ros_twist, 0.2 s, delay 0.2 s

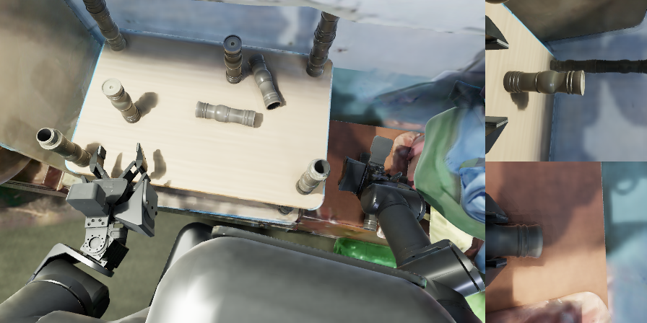R 498 -298 18, 52 -15 -84, -12 -99 11, 37. L 305 334 381, 95 25 -17, 26 -97 0, 72. Camera 129 30 1038, 29 6 -95, 20 -98 0

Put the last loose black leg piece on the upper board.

right_twist: {linear: {x: -0.001, y: -0.001, z: 0.009}, angular: {x: 0.00, y: 0.00, z: 0.00}}
right_gripper: {position: 0.021}
left_twist: {linear: {x: 0.000, y: 0.000, z: 0.000}, angular: {x: 0.00, y: 0.00, z: 0.00}}
left_gripper: {position: 0.072}
